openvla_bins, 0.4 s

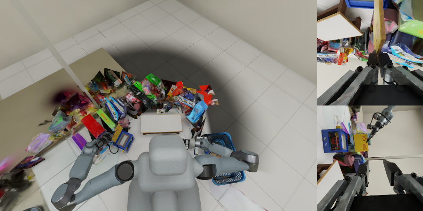R 97 293 1291, -99 -12 7, 0 -47 -88, 30. L -397 237 1378, 37 -32 87, -92 -29 28, 4. Camera 1647, -1 -47 -88

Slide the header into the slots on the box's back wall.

128 128 128 128 128 128 76 118 136 143 131 117 136 0
